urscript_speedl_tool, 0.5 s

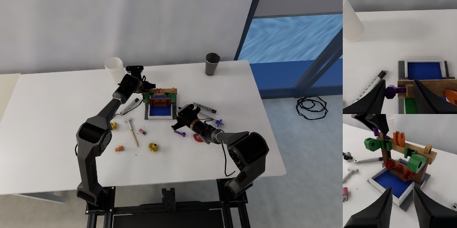R 9 846 487, -57 39 73, 78 -3 63, 31. L -176 814 614, 1 85 53, 100 -1 0, 43. Camera 979, -2 87 49, 100 3 0

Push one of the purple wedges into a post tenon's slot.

speedl(in_tool([-0.045, -0.054, -0.022, 0.09, -0.35, 0.17]), a=5) # right
rq_move(176) # right
speedl(in_tool([-0.001, 0.002, -0.018, 0.00, 0.00, 0.00]), a=5) # left
rq_move(89) # left
